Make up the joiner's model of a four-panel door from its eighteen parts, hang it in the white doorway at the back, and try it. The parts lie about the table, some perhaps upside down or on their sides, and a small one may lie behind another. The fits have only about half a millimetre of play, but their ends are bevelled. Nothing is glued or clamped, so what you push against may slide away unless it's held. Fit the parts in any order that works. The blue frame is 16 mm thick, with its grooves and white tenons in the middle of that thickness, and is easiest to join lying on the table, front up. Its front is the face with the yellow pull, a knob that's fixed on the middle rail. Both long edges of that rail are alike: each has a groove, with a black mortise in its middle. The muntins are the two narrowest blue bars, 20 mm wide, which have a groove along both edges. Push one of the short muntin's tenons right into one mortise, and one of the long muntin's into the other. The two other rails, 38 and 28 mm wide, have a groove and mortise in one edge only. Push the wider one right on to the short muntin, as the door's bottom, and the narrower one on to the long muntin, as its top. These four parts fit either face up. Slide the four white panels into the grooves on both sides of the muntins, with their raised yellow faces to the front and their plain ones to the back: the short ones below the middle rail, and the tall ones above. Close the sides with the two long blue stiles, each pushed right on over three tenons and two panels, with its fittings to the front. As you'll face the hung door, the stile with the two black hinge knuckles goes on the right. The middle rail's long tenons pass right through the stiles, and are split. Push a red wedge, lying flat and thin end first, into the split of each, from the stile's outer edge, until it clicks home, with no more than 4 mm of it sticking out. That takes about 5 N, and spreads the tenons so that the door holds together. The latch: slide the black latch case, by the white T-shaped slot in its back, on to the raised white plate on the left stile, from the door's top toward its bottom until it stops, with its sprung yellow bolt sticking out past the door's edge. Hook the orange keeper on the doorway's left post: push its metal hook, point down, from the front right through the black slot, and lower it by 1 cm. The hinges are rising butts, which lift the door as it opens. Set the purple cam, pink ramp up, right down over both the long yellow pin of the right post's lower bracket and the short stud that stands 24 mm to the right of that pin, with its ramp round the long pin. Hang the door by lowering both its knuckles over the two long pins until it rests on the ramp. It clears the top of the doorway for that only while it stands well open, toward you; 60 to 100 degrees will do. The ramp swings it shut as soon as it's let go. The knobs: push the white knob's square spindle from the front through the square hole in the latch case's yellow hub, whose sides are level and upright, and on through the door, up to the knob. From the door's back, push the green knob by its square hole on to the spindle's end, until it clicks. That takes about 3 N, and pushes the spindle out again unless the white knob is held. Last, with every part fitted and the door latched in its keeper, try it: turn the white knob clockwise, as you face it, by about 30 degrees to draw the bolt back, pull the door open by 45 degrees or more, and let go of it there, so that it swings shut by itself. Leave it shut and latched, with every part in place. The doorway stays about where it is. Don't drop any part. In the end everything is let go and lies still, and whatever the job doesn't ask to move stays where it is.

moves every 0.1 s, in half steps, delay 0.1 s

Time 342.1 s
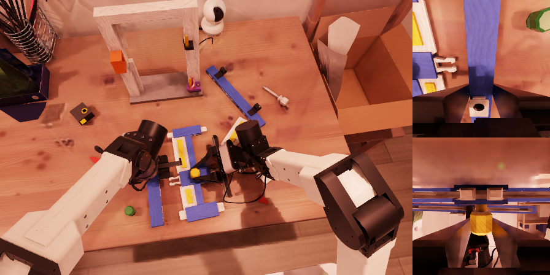C566 R490679300408533481520499402026 L464681300497599516402500481032

R512540510498510483490 L506522508506498499490
R511540508498510483490 L502520512
R512538510498512483490 L501516511
R512540510498512483490 L501512511
R512540510498512483490 L507504510
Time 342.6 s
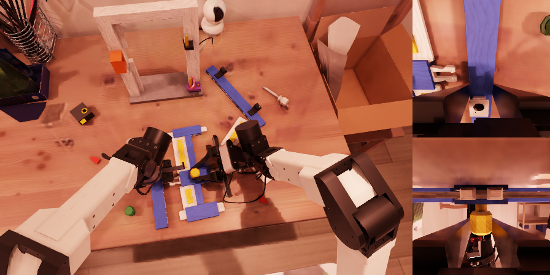C566 R490679300408533481520499402026 L465686300497598517402501480032

R512538510498510483490 L512500510
R512540510497510481490 L515500508
R512540510497510481490 L518500509
R511540508498512483490 L513498507
R512540510498512483490 L507498505
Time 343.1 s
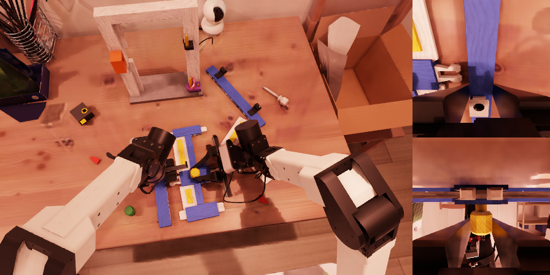C566 R490679300408533481520499402026 L467687301497598518402501480032

R512538510498512483490 L505498504
R512540510497510481490 L505498504
R511540508497510481490 L505498504
R511540508498510483490 L505498504
R511540508498512483490 L504498503
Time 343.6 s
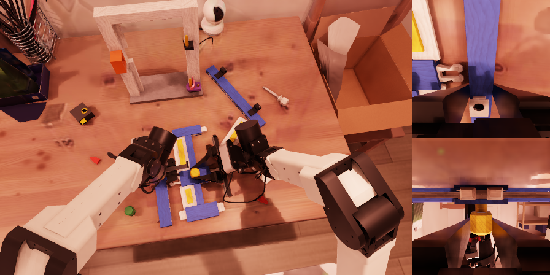C566 R490679300408534481520499402026 L467687301497598518402501480032

R511538508498512483490
R512540510498512483490
R511540508497510481490
R511540508497510481490
R511540508498510483490 L502500504
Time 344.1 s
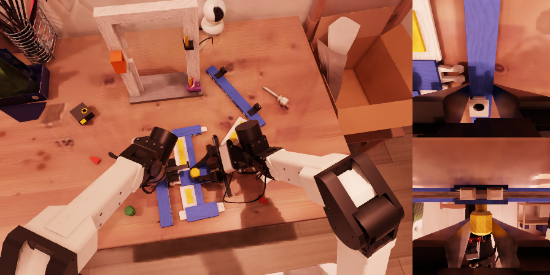C566 R491679300408534481520499402026 L468687301497598518402501479032

R511540508498510483490 L505500504
R511540508498510483490 L506500503
R511540508498512483490 L505502502
R511540508498510483490
R511540508498510483490
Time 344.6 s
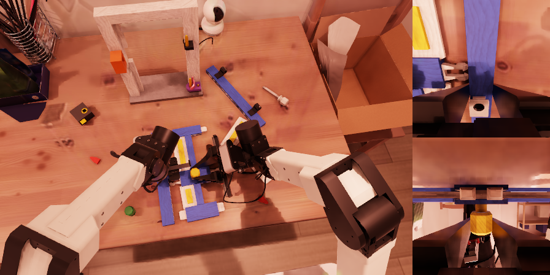C566 R491679300408533481520499402026 L469687302497598519402501480032

R511540508498510483490 L500502500498500501514
R511538508498510483490 L500502500498500501506
R511538508498510483490 L499502498498500501505
R511540508497510481490
R511540508497510481490
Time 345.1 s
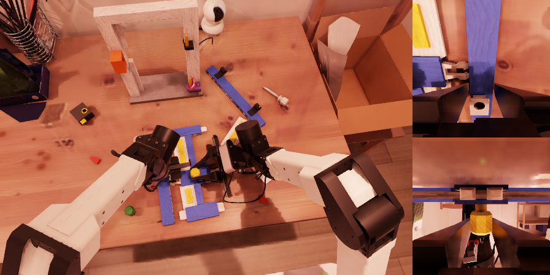C566 R491679300408534481520499402026 L469687302497598519402501479038

R511540508498510483490
R511540508498512483490
R511540508498512483490 L504500500
R511540508498510483490 L508500503
R511540508498510483490 L510500502
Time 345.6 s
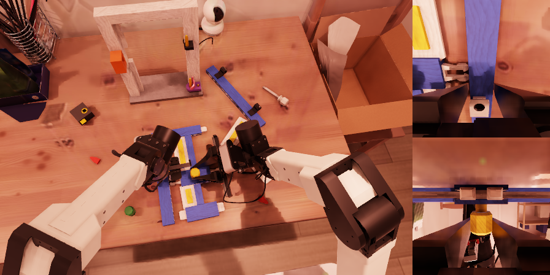C566 R491679301408534481520499402026 L469687302497598518402501479038

R511538508498510483490 L510498502
R511540508497510481490 L513498502
R511540508498510483490 L513500502
R511540508498510483490 L511500503
R511538508498510483490 L510500502
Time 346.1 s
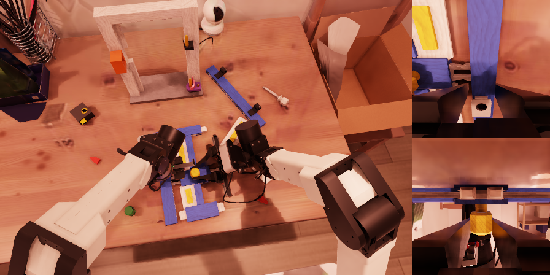C566 R491679301408534481520499402026 L471687302496598518402500479038

R511538508498510483490 L510500502
R511540508498510483490 L513500502
R511540508498510483490 L513500502
R511538508498510483490 L513498502
R511540508498510483490 L513498502
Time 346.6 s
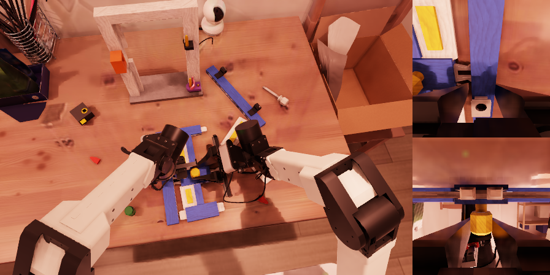C566 R491679301408534481520499402026 L473687303496598518402500479038

R511540508498510483490 L510500502
R511538508498510483490 L507500501
R511538508498510483490 L504500500
R511540508498510483490 L504500500
R511540508496510484490 L504500500
R511538508498510483490 L504500500
R511538508498510483490
R511540508498510483490
R511540508498510483490
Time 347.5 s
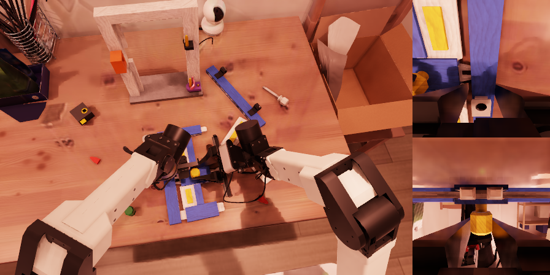C566 R491679301408534481520499402026 L474687303496598518402500479038

R511540508498510483490
R511538508498510483490
R511538508498510483490
R511540508498510483490
R511540508498510483490
R511540508498510483490
R511538508498510483490 L500482500
R511538508498510483490 L500466500
R511540508498510483490 L482466496
R511540508498510483490 L465476494
R511540508498510483490 L460488492
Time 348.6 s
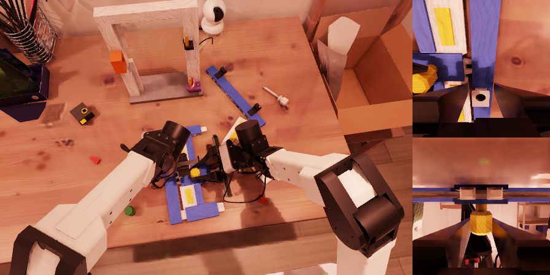C566 R491679301408534481520499402026 L474682303498598519402502480038

R511538508498510483490 L467502493499500503462
R511538508498510483490 L473508496501500502462
R511540508498510483490 L480512497501502502477
R511540508498510483490 L485506501
R511538508498510483490 L489506501
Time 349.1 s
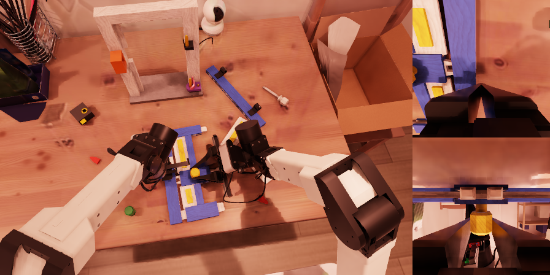C566 R491679301408534481520499402026 L468684302497598518402501479000

R511538508496510484490 L494510501
R511540508496510484490 L493514499
R511540508498510483490 L493516499
R511538508498510483490 L493510499
R511538508498510483490 L493504499
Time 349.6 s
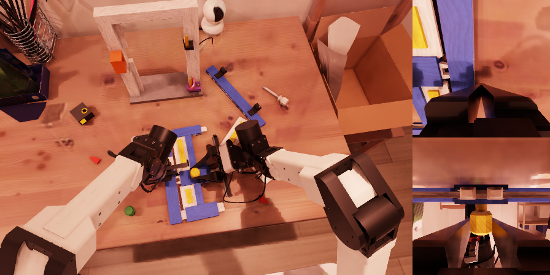C566 R491679301408534481520499402026 L468686302497598519402501479000

R511540508498510483490 L493502499
R511540508498510483490 L493500499
R511538508498510483490 L493500499
R511538508498510483490 L493500499
R511540508498510483490 L495500498
R511540508498510483490
R511540508498510483490
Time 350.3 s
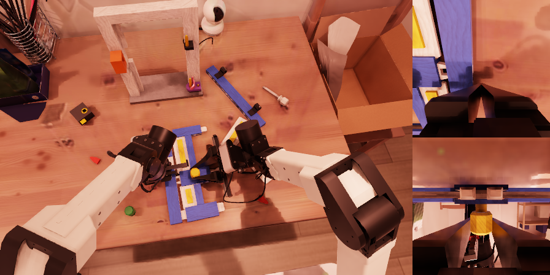C566 R491679301408534481520499402026 L467687302497598519402501480000

R511540508498510483490
R511538508498510483490 L503500501
R511538508498510483490 L507500501
R511540508498510483490 L513498502
R511540508498510483490 L514500501
R511538508498510483490 L513502500
R511538508498510483490 L512502501
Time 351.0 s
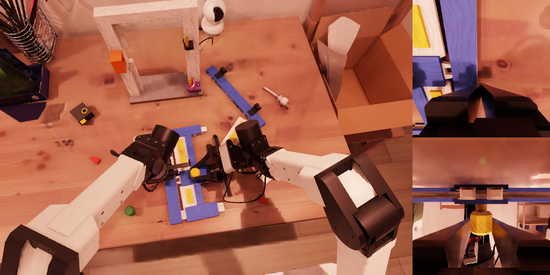C566 R491679301408534481520499402026 L469686302497598519402501480000

R511540508498510483490 L514500501
R511540508498510483490 L516500501
R511538508498510483490 L516502501
R511538508498510483490 L516502501
R511540508498510483490 L519502501500500496500
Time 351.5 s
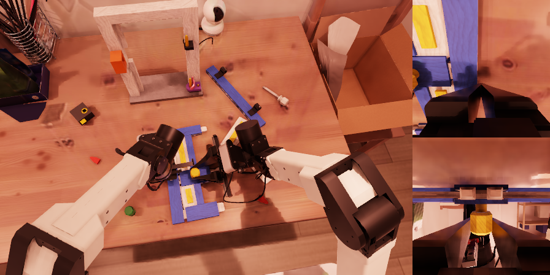C566 R491679301408534481520499402026 L471686303496598519402500480000

R511540508498510483490 L521500500
R511538508498510483490 L520502499499500494500
R511538508498510483490 L521502498499500494500
R511540508498510483490 L527502499498502492500
R511538508498510483490 L527500499498502492500
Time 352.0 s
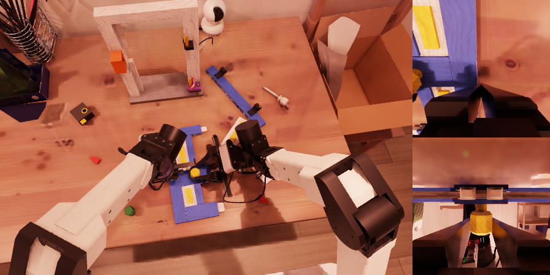C566 R491679301408534481520499402026 L471686303496598519402499480000

R511540508498510483490 L527500499500502491500
R511538508498510483490 L527500499502502490500
R511538508498510483490 L527502499502502490500
R511540508496510484490 L527502499500502491500
R511540508496510484490 L527500499500502491500
